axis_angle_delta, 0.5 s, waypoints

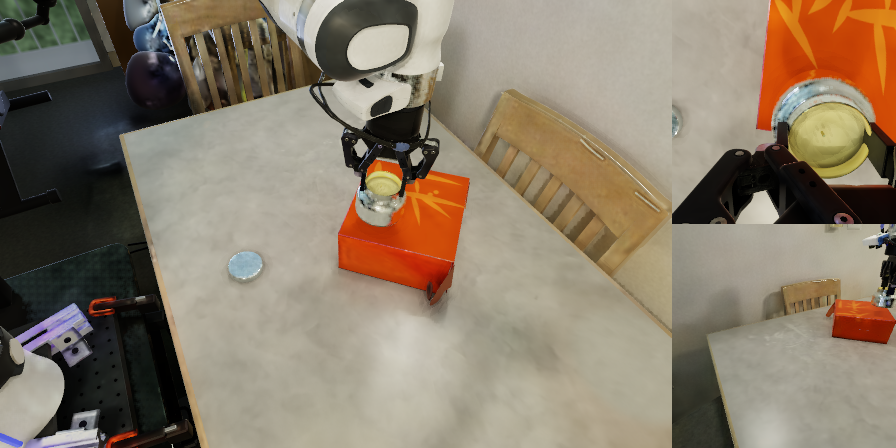R 606 10 193, -3 2 -100, 79 -61 -4, 57. Camera 310 -411 673, 30 59 -75, 89 -45 0

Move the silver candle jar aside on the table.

position: -3.1 17.5 -0.1; rotation: -0.16 -0.28 0.95 6.5; gripper: 1.8
